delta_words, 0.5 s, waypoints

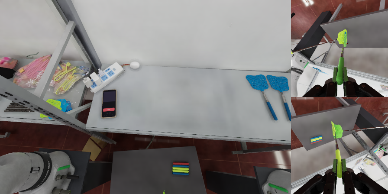R 227 519 -427, -46 72 52, -88 -45 -15, 13. L -136 516 -433, 53 72 44, -84 37 40, 13. Camera 659, -3 90 43, 100 3 0

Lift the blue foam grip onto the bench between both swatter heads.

R down 7 away 2 tipaway 0 close 13 L right 2 down 5 away 1 tipright 1 close 12
